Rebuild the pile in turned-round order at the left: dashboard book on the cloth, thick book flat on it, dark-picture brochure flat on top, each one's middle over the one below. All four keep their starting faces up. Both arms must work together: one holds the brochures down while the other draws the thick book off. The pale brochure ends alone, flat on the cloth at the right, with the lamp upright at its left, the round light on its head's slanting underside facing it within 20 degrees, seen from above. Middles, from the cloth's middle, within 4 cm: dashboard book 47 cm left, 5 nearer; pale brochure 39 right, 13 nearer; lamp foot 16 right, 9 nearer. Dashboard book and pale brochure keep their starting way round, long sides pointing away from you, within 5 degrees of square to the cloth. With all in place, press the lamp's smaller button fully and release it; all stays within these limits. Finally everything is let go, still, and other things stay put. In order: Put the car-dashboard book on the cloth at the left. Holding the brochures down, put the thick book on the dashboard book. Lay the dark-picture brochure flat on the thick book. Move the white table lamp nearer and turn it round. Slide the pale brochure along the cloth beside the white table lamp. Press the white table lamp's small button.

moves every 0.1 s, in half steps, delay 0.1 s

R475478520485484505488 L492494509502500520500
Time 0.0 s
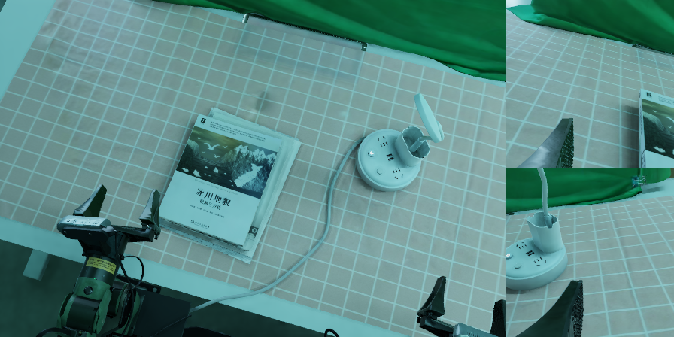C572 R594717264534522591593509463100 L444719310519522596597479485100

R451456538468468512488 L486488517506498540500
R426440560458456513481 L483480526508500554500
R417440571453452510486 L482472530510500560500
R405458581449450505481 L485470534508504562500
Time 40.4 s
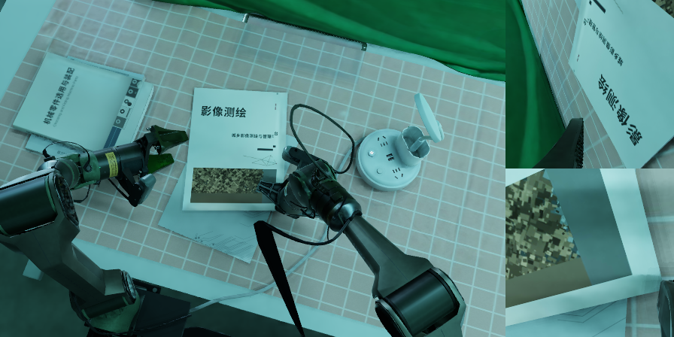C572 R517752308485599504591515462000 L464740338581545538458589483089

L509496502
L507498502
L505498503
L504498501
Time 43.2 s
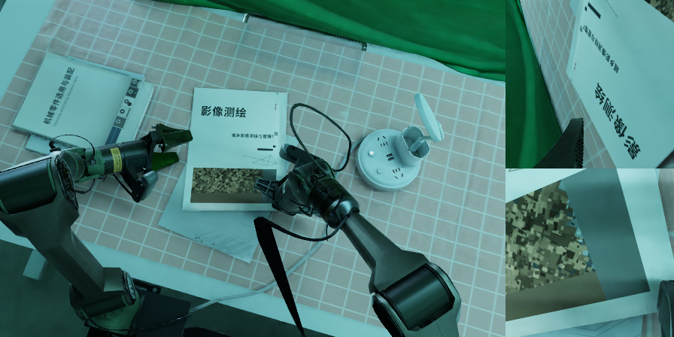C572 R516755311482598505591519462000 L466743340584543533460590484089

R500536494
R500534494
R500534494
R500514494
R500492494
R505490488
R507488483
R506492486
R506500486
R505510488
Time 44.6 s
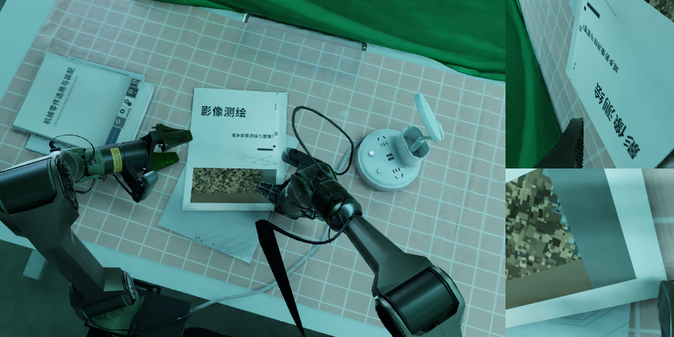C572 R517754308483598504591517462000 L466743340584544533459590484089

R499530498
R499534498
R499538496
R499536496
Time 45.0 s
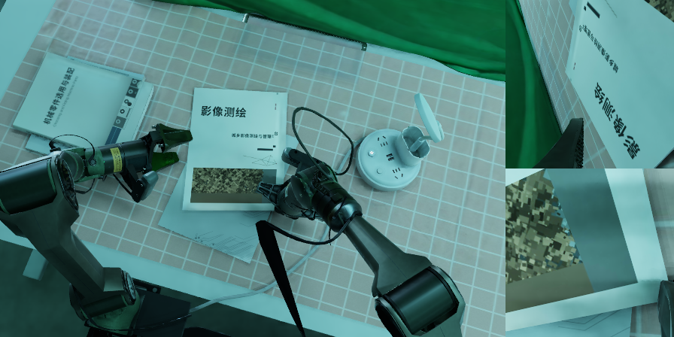C572 R517755309482598505591518462000 L466743340584544533459590484089

R499536496
R499536496
R499536496
R499534496
R501536496
R499536496
R499534496
R501534496
R501536496
R499536496
R499534496
R501534496
R501538496
R501540498
R499540498
R499540498
R501538498
R499538498
R501540498
R501540498
R499538498
R499538498
R501540498
R501540498
R501540498
R499538498
R499538498
R501540498 L502504514
R501538498 L505506530499502502500
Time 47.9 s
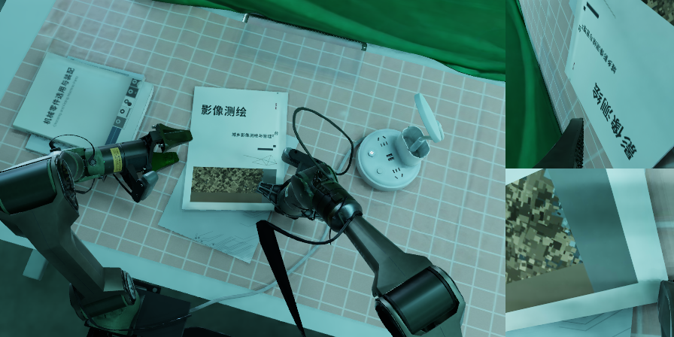C572 R517755309482598505591519463000 L466743340584544533459590485089

R499538498 L508510541
R501540498 L509510543
R501540498 L509512537
R499538498 L510512533
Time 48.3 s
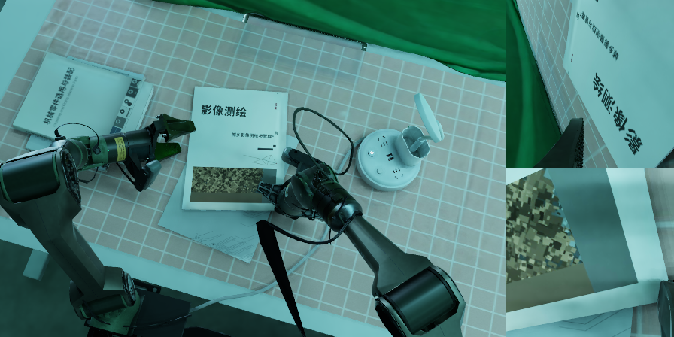C572 R517755309482598505591519463000 L467745346584545532458590485089

R499538498 L516508525
R501538498 L520506519
R501540498 L522506512
R501540498 L524506510
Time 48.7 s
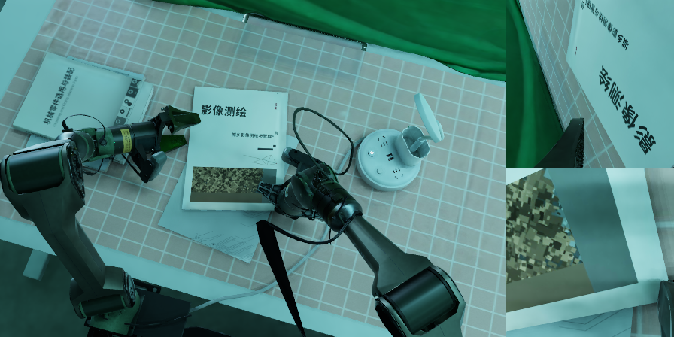C572 R517755309482598505591519463000 L470745350584544532459590486089

R501538498 L523504506
R499538498 L524502503
R501540498 L517496501
R501538496 L512488498
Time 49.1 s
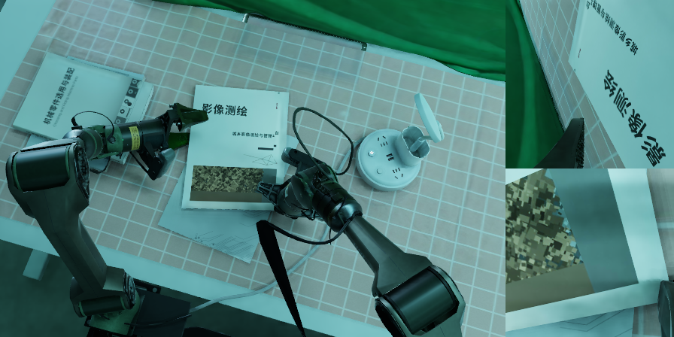C572 R516755309482598505591519463000 L474745352584544532459590485089

R501536496 L508482498
R501534496 L505476496
R501534496 L503480497
R501534496 L501488496
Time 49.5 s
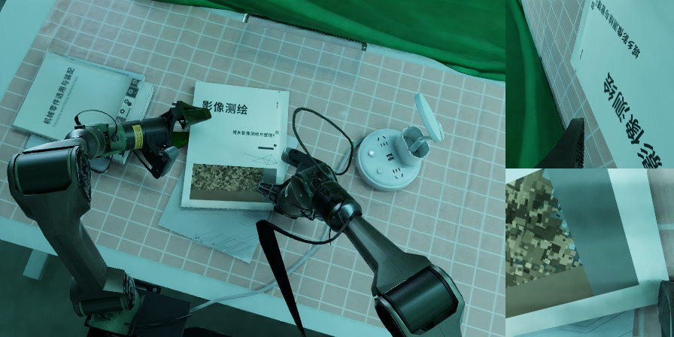C572 R516755309482598505591519462000 L475743352583544533459590483089

R501534496 L501492496
R501534496 L501494496
R501534496 L501494496
R501534496 L501494496
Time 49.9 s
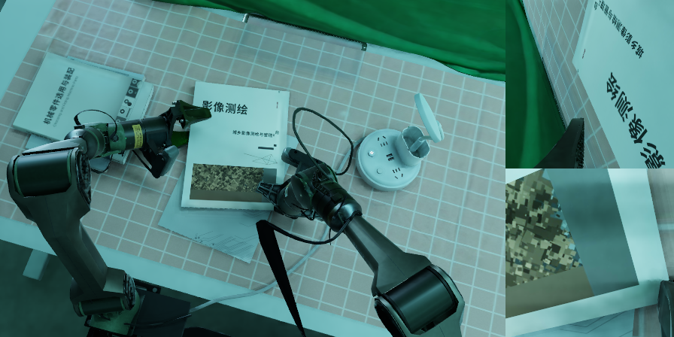C572 R516755309482598505591519462000 L475743352583545532459590483089

R501534496 L501496496
R501534496 L501498496
R501534496
R501534496
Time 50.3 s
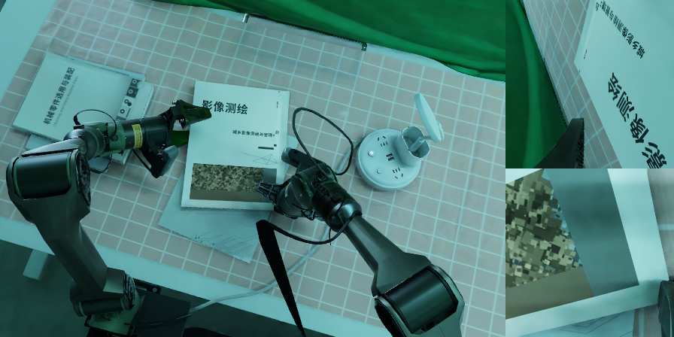C572 R516755309482598505591519462000 L475742352583545532458589484089

R503534495
R501534496
R501534496
R503534495
R503534495
R501534496 L510504497500500500491
R501534496 L517506493501500498491
R503534495 L524508491501500498489
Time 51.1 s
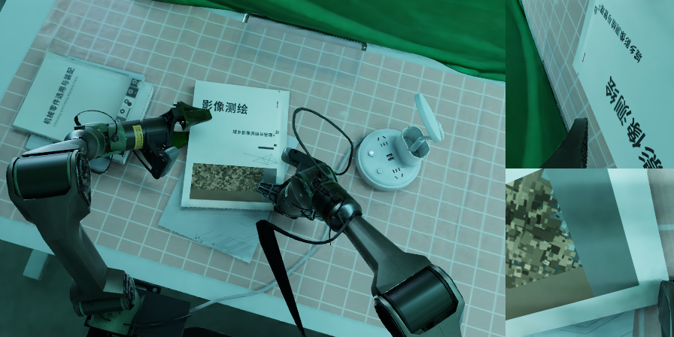C572 R516755309482598505591519462000 L476743351584545532458589484083

R501532496 L527508492503498497493
R503514495 L517500493512500498477
R502496493 L506492492523502499480
R502478493 L503484491531506499471
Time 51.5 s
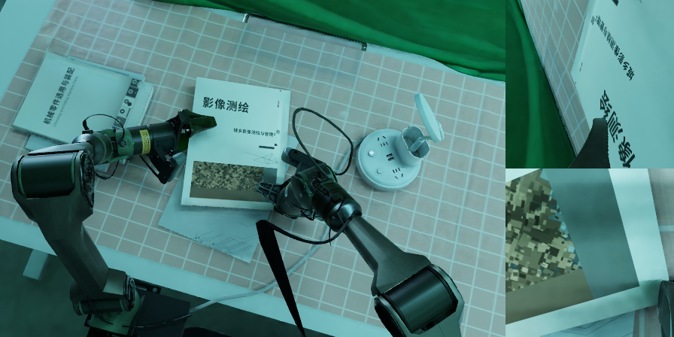C572 R516755309482598505591519462000 L479744349583544533458590487061

R503462491496500495500 L502476491535508498480
R507450483 L503470497525506494473
R514438477 L502468501514502492482
R522434468 L502468506507500489478
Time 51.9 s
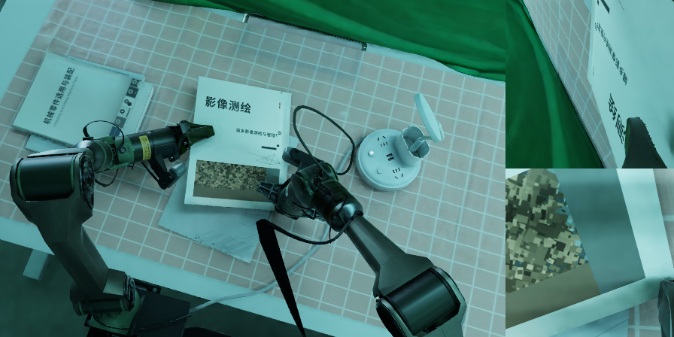C572 R517752308483598504591518462000 L479742347584541535456590501025

R530436455 L502470506505498488485
R524456463 L502474506503498489487
R516474476 L498482507502498493494
R507486489 L483472507501498498495
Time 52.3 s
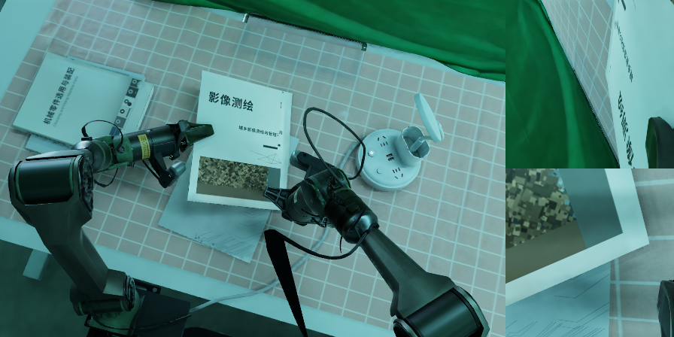C572 R520744303482598504591518462000 L480738347587535535461592503005

R507490494 L469456507
R505488494 L471460509
R505488494 L484468511
R503490497 L495478510
